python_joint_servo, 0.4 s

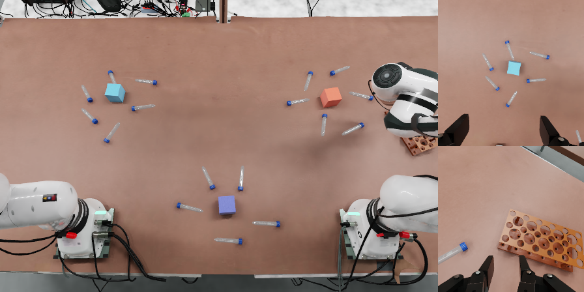R joints -18 -12 15 -158 -66 144 104, 411 -643 161, 20 -61 -77, -80 -56 23, 36. L joints 6 1 -11 -86 1 83 -10, 537 498 500, -6 1 -100, 8 -100 -2, 89. Camera -91 18 1045, 35 1 -94, 0 -100 -1
right.servo_j([-0.321, -0.204, 0.266, -2.761, -1.159, 2.510, 1.822])
right.gripper.move(0.036)
left.servo_j([0.099, 0.016, -0.184, -1.493, 0.021, 1.447, -0.166])
left.gripper.move(0.089)

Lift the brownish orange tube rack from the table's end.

right.servo_j([-0.354, 0.008, 0.312, -2.721, -1.525, 2.415, 2.376])
